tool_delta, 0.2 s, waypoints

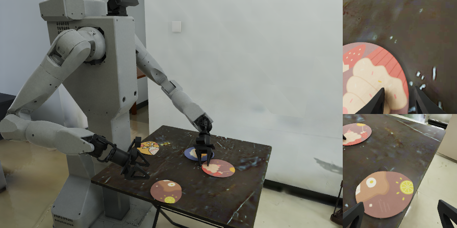R -95 544 858, 85 52 6, 8 0 -100, 89. L 160 662 1102, -9 69 -72, -95 16 27, 35. Camera 677, 0 34 94, 100 0 0

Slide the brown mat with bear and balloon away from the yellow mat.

R501505498499500500500 L496475502501498500499
